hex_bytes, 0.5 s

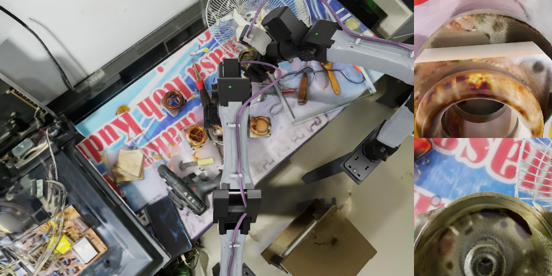R 140 826 453, -49 84 23, 43 0 90, 78. L 61 877 278, 0 100 1, 100 0 2, 73. Camera 958, 1 97 26, 100 -1 0

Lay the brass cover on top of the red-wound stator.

80080080080080080035C8138027D2814813800000
